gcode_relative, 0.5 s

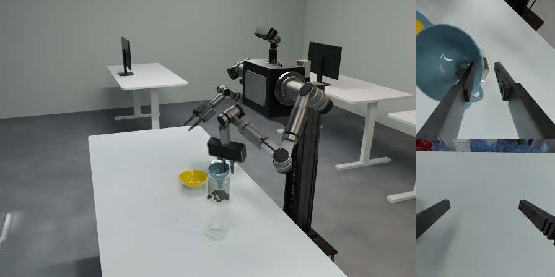R 316 -398 187, 80 1 -60, 0 -100 -1, 92. L 308 203 164, -25 -35 -90, -71 70 -7, 25. Camera 953 1673 902, -33 -88 -34, -94 35 0

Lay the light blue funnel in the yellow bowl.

T2 G91 G1 X-1.3 Y-0.6 Z-5.0 A0.0 B0.0 C0.0 S24.4
